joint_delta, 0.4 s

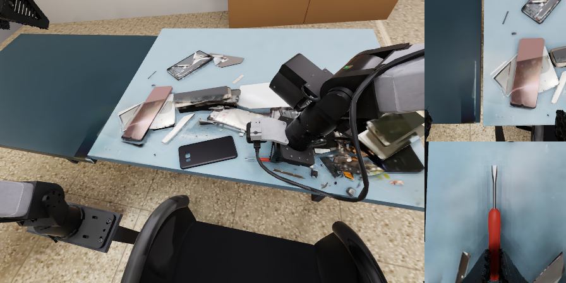R joints 52 118 81 -40 -15 -41, 227 -35 17, -6 32 -95, 99 9 -3, 9. L joints 12 77 99 -83 7 11, 279 438 305, 48 -2 -88, -2 -100 1, 94. Camera 1 17 452, 49 21 -85, 21 -97 -12

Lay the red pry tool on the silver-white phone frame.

R497598810357559683491
